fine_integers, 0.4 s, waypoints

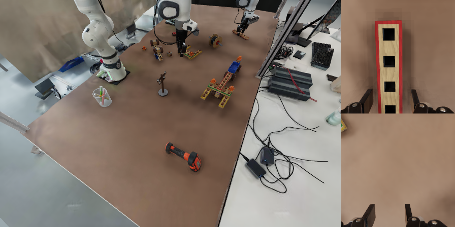R 423 -260 180, 0 0 -100, 75 -66 0, 45. L 695 548 23, -1 0 -100, -47 -88 0, 54. Camera 821 -1087 765, -29 48 -83, 87 49 -2
42254,-26008,17958,28617,12891,38,4502,69453,54807,2261,-30450,7635,127,5438

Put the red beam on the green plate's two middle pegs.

42257,-26011,17959,28614,12912,32,4502,69781,54829,2147,-30434,7613,87,5394
